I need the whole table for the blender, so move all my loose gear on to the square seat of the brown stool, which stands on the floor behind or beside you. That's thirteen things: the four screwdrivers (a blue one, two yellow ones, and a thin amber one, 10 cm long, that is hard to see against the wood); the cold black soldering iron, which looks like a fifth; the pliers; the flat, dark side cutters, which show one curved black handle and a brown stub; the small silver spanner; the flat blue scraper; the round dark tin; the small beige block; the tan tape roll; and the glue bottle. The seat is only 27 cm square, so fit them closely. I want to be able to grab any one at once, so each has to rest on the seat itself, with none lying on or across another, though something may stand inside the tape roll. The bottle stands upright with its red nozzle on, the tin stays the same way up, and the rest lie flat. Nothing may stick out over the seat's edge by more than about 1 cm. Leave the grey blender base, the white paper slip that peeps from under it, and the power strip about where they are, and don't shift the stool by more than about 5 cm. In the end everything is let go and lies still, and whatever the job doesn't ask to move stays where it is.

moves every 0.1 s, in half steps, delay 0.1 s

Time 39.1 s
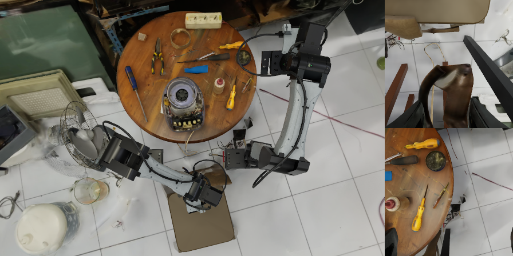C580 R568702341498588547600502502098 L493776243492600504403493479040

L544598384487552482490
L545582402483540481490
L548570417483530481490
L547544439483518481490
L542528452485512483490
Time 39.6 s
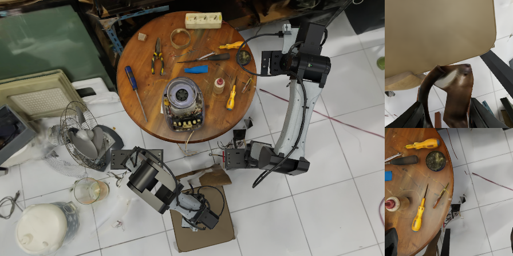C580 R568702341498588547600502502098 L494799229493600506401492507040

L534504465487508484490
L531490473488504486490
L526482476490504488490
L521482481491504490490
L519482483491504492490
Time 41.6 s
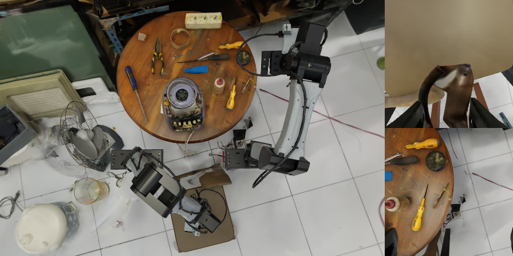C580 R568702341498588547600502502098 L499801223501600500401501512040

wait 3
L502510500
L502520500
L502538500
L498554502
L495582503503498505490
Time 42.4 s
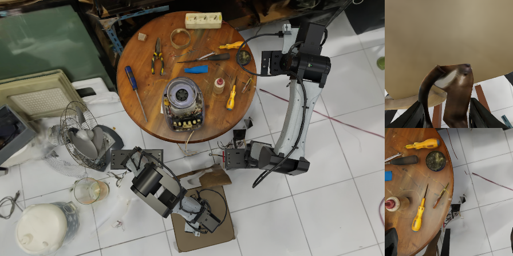C580 R568702341498588547600502502098 L500802222502600498401503512040

L495596503505498505490
L500584502
L505574497
L514562490
L514560490
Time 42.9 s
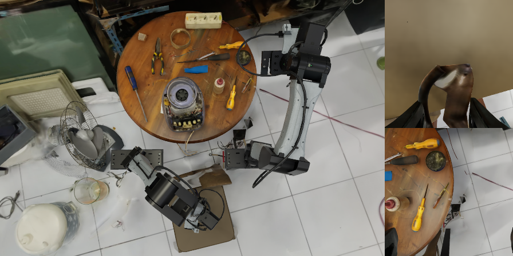C580 R568702341498588547600502502098 L499816223499600500401499512040

L507548495500496500490
L502544500
L500540502
L498538502
L495538505
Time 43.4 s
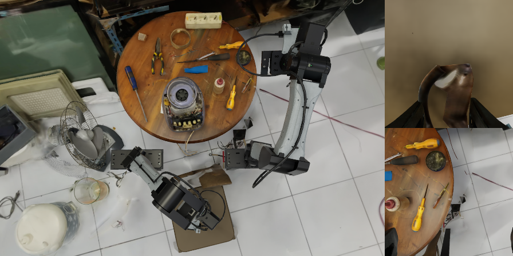C580 R568702341498588547600502502098 L501822222501600499401501512040

L495536505
L495534505
L493532507
L493532507
L493530507
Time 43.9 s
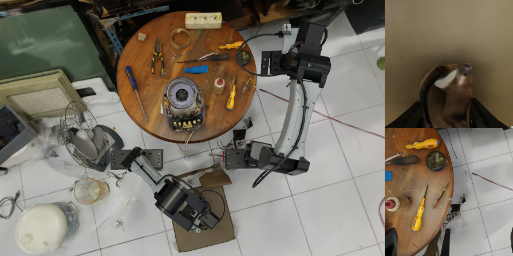C580 R568702341498588547600502502098 L501825222501600498401502511040

L493530507
L493526507
L493524507504496503490
L490522509504496503490
L490522509503496505490
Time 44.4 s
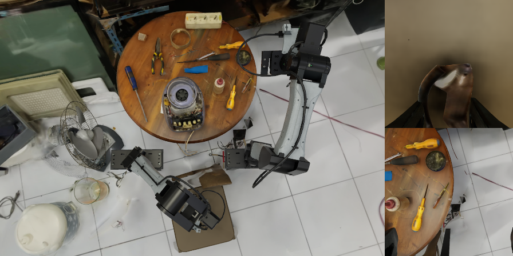C580 R568702341498588547600502502098 L501827221502600498401502511040

L488522510505498505490
L488522512505498505490
L488518510505498505490
L493508507
L498504502
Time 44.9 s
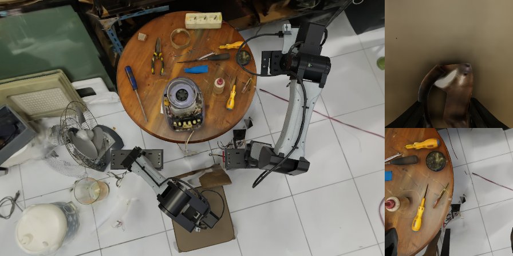C580 R568702341498588547600502502098 L500829222500600499401500510040

L498504502
L498502502
L498502502
L498502502
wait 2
L498502502500500500514
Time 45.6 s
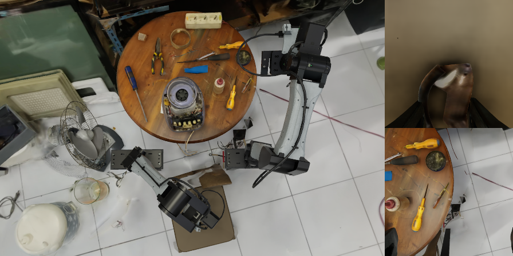C580 R568702341498588547600502502098 L500829222500600500400500510040

L498502502500500500509
L500502502500500500506
L506504503
L506504501
L506504501
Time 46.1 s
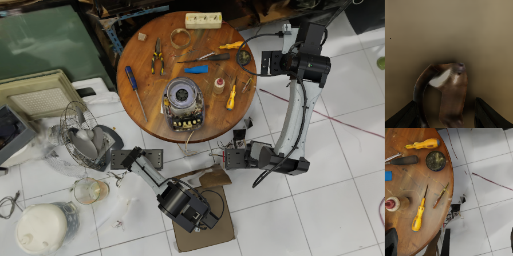C580 R568702341498588547600502502098 L499829222499600501401499510048

L506504501
L509496497499500496500
L513488494497500495500
L515476494497500493500
L517464493495500493500
L519442495495496493500
L523418498493494491500
L527384519491480492505
L527364543491466492505
L519348578492450497500
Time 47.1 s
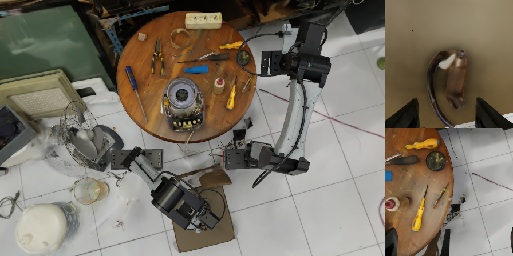C580 R568702341498588547600502502098 L501819223502600498400502506051

L506342596492442501500
L489342604493436505500
L474346605493434507500
L460350605492432509500
L446352607492430511500
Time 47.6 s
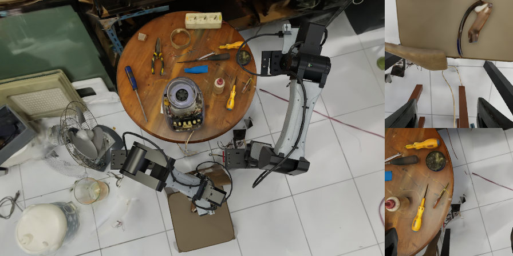C580 R568702341498588547600502502098 L506788241508599494406506467052

L436354605492426511500
L429354600492426511500
L432352592493424507500
L433348588491420505500
L429352587491416503500
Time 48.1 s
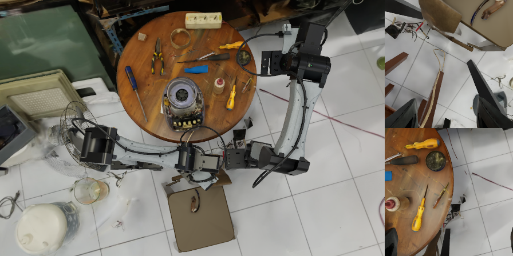C580 R568702341498588547600502502098 L499759262512599494433503426052

L426356589490412500500
L427364595490406498500
L429372600490402496500
L431382608493400493500
L430390614496398489500
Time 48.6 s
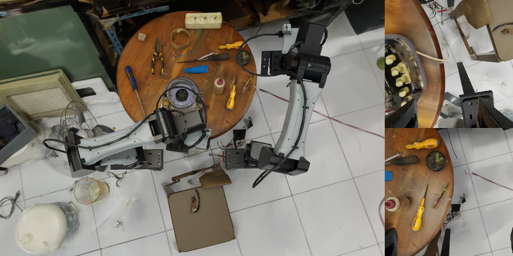C580 R568702341498588547600502502098 L491731285519598500491502400052

L429410622500400490500
L430430630500404490500
L429456636502412490500
L430472642504420490500
L433492645508432491500
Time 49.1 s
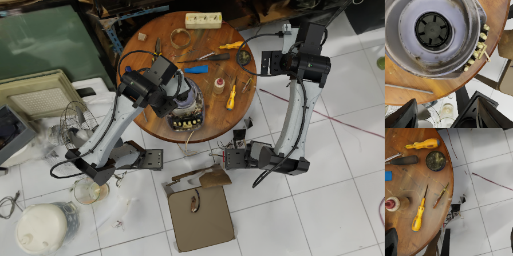C580 R568702341498588547600502502098 L477717314518597513558500419052

L438502652512440490500
L441518656516450490500
L445526661517456493500
L448536664519464493500
L452542666521468493500
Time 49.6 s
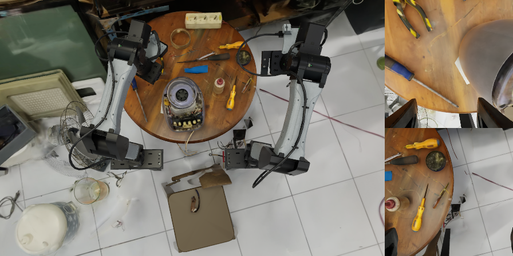C580 R568702341498588547600502502098 L463725343512598516585498448052

L450546666521474495500
L452548668523476496500
L452552668523480498500
L452556664521482497500
L453556658519484497500
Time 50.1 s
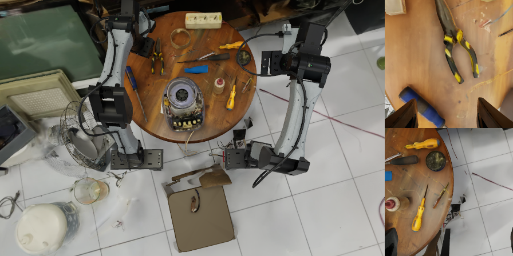C580 R568702341498588547600502502098 L454743373510598519593498463052

L452556652518486499500
L460548629516488499500
L465540610516492499500
L475524577514494500500
L481510556514496500500
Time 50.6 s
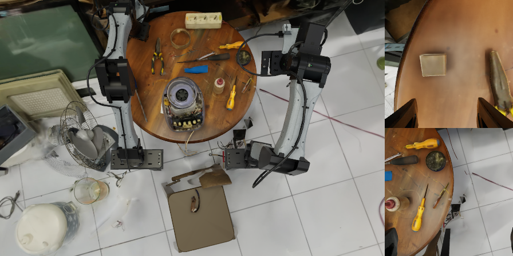C580 R568702341498588547600502502098 L447760398509597523596498470052

L486492534512496500500
L487478526512498500500
L488472522512498500500
L487474520510498500500
L487478516510498500500
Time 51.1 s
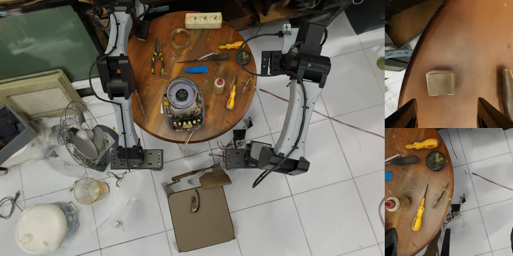C580 R568702341498588547600502502098 L447763402508597524596499471052

L487478514510498500500
L490482511508498499500
L493484507
L499486504
L502486502
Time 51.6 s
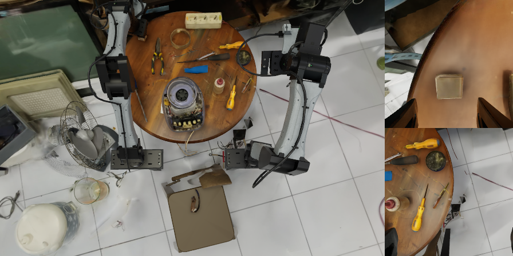C580 R568702341498588547600502502098 L445762404508596527596500472052

L502486500
L502488498
L502488498
L502488498
L502488500
L500492500
